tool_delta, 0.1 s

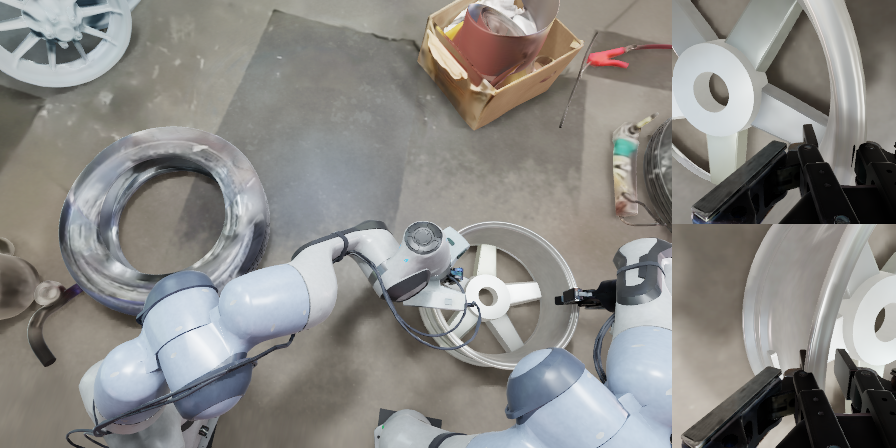R 593 1018 120, -40 92 2, -91 -39 12, 24. L 268 1016 174, 31 95 -8, -94 32 11, 24. Camera 1161, 0 95 31, 100 0 0

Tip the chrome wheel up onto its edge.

R486510473502495501477 L493484472504497502477
